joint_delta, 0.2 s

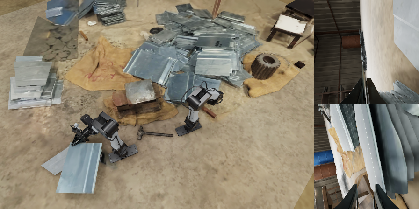R joints -74 81 42 -60 -66 -8, 200 -394 131, 86 32 -41, -39 -12 -91, 21. L joints 32 91 28 24 -81 53, 138 543 128, -42 90 -10, 1 -11 -99, 5. Camera -468 202 1233, 52 -22 -83, -38 -92 0

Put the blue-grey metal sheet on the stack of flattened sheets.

R460552526414450319503 L506525467638488574522
